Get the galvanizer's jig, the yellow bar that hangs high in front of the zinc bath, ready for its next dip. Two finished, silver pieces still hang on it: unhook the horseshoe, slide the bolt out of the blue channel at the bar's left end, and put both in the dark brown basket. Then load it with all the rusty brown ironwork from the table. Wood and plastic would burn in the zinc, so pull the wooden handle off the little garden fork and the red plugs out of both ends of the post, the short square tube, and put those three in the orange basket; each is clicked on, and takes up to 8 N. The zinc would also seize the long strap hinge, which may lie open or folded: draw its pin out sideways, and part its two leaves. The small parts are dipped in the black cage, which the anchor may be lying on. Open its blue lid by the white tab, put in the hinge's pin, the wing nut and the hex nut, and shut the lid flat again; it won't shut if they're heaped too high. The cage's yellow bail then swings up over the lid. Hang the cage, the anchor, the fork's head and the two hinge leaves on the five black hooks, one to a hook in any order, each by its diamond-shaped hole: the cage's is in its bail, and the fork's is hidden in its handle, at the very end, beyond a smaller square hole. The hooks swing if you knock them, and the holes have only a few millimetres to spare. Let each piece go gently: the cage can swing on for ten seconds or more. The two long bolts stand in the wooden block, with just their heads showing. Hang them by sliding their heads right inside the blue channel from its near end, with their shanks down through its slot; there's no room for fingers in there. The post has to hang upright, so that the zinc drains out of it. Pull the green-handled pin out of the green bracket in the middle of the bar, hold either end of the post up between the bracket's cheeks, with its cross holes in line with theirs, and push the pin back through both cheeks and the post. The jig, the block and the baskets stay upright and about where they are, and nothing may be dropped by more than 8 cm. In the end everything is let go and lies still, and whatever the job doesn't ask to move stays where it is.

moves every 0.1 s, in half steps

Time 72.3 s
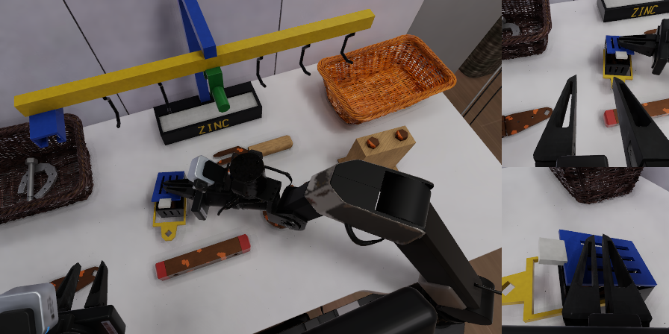C563 R458644310402514515516501599006 L449609267488542590599500514029

R503528482500500496500
R503528486
R504538491500500494500
R502548490498500493500
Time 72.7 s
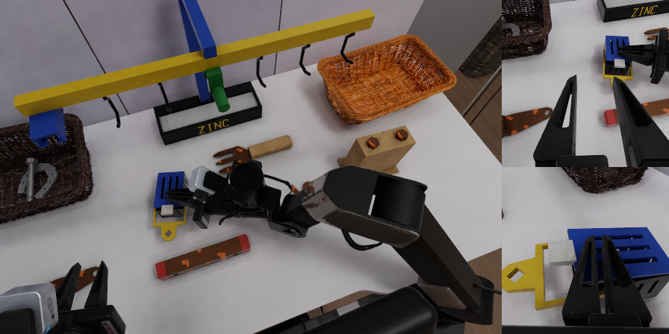C563 R459648307402516515515501599006 L449609267488542590599500514029

R502534494
R503520499
R511492500
R518478498
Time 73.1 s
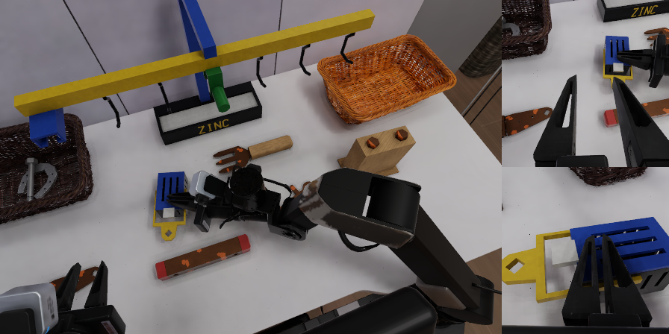C563 R459651306403517515515501599006 L449609267488542590599500514029

R522472498
R522464500
R514470503
R507480505
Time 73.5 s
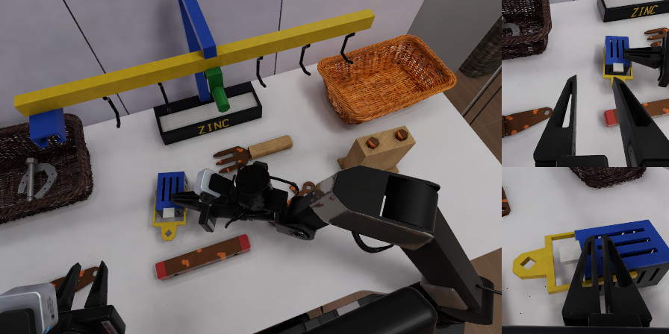C563 R462647305403518515515501599006 L449609267488542590599500514029

R505492504
R503496503
R502496505
R502496505
R503496503
hold
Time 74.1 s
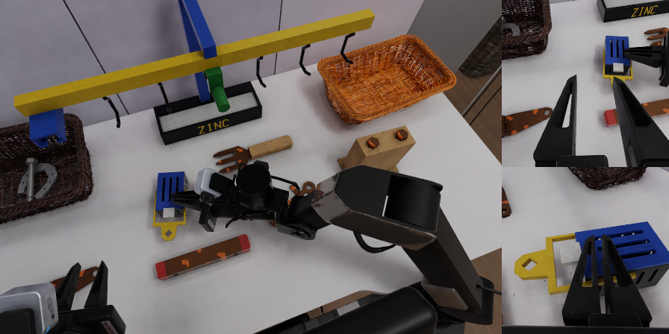C563 R462646305403518515515501599006 L449609267488542590599500514029

hold
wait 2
R523502518508504495505
R546502535517508489505
R562500545518510486514
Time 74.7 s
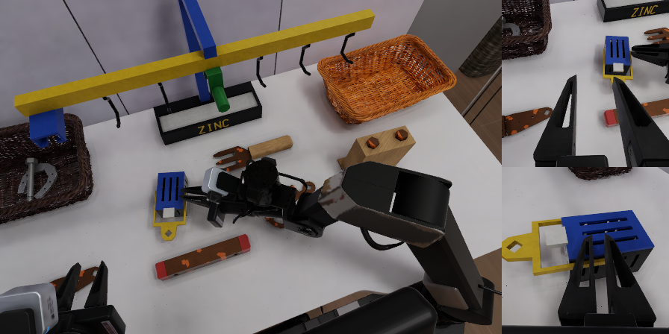C563 R468648309404522519517493598012 L449609267488542590599500514029

R567494543519510484511
R566494539518510486507
R568494535518508486512
R569498533517506483512
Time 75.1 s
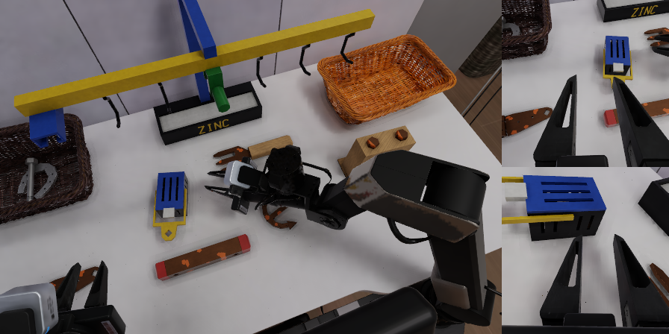C563 R479648316408529526521479596024 L449609267488542590599500514029

R571498532517506483507
R546494520510504491500
R546498520506502490511
R555508524509500482511
